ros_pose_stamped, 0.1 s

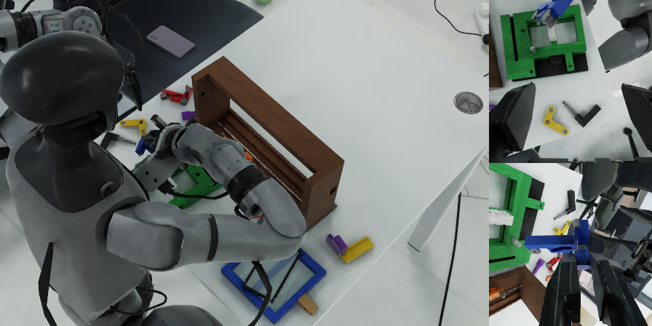R 174 82 161, -1 76 -65, -26 63 73, 13. L 175 183 148, -18 -55 -82, -95 33 -1, 79. Camera -168 -475 1054, 40 38 -84, 69 -72 0
right_pose: {position: {x: 0.1736, y: 0.0822, z: 0.1607}, orientation: {x: -0.120, y: 0.901, z: 0.413, w: 0.050}}
right_gripper: {position: 0.0128}
left_pose: {position: {x: 0.1754, y: 0.1835, z: 0.1483}, orientation: {x: 0.553, y: -0.776, z: 0.178, w: 0.245}}
left_gripper: {position: 0.0786}

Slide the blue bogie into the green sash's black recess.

right_pose: {position: {x: 0.1685, y: 0.0934, z: 0.1532}, orientation: {x: -0.206, y: 0.901, z: 0.373, w: 0.076}}
right_gripper: {position: 0.0000}
left_pose: {position: {x: 0.1756, y: 0.1835, z: 0.1485}, orientation: {x: 0.553, y: -0.776, z: 0.179, w: 0.244}}
left_gripper: {position: 0.0794}
